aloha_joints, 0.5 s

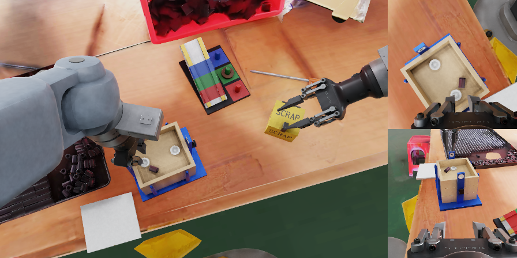R joints 34 17 -86 94 58 7 -58, 424 -189 167, 4 82 -58, 100 -5 -1, 42. L joints 106 63 -60 -104 -52 11 49, 423 137 160, -3 -11 -99, -89 45 -2, 21. Camera 210 80 837, 34 -9 -94, -27 -96 0
[1.855, 1.096, -1.055, -1.821, -0.909, 0.186, 0.850, 0.20, 0.596, 0.301, -1.493, 1.634, 1.015, 0.116, -1.011, 0.41]

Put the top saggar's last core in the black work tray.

[1.937, 1.140, -1.057, -1.817, -0.849, 0.139, 0.805, 0.21, 0.597, 0.300, -1.491, 1.636, 1.017, 0.118, -1.010, 0.41]
